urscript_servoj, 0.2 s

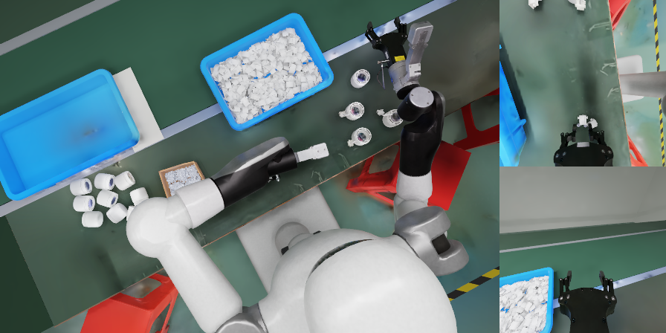R joints 1 22 24 -117 26 49 -7, 512 -461 253, 93 -27 -26, -28 -96 0, 69. L joints -91 10 111 -98 -61 68 -24, 302 -18 54, 0 0 -100, -99 16 0, 30. Camera 288 68 1132, 4 -2 -100, -45 -90 0
servoj([0.0195, 0.3832, 0.4164, -2.0445, 0.4494, 0.8568, -0.1285]) # right
rq_move(0) # right
servoj([-1.5872, 0.1746, 1.9345, -1.7176, -1.0694, 1.1887, -0.4165]) # left
rq_move(147) # left

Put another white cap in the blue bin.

servoj([-1.5869, 0.1486, 1.9643, -1.7004, -1.1250, 1.1661, -0.3678]) # left
rq_move(142) # left
